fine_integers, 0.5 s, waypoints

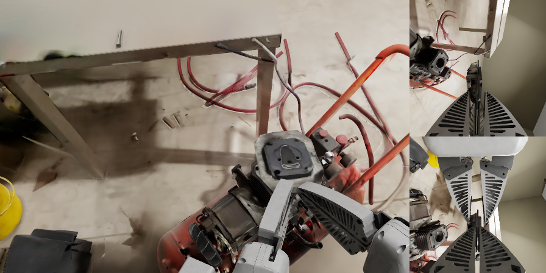R 568 75 851, 62 72 -29, 33 9 94, 4. L 556 108 851, 94 -18 -30, 32 13 94, 30. Camera 363 142 1353, 47 19 -86, 21 -97 -10
56816,7489,85132,10090,20747,16505,374,55585,10839,85140,13858,13835,8114,2982

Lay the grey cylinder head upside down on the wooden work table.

56851,7492,85179,10087,20739,16511,0,56166,10750,84976,13796,13915,8171,2823
